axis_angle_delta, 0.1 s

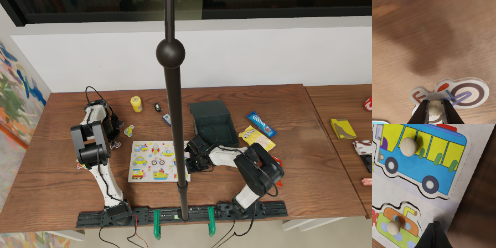R 206 -37 20, 10 42 -90, 29 -88 -37, 0. L 345 345 61, -11 5 -99, -39 -92 0, 12. Camera -199 1 997, 56 -3 -82, -5 -100 0

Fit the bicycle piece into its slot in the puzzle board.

right position: -0.7 -0.7 -0.7; rotation: -0.82 0.57 0.03 1.6
left position: -1.4 -4.5 1.1; rotation: -0.03 -0.36 -0.93 4.1; gripper: 0.0
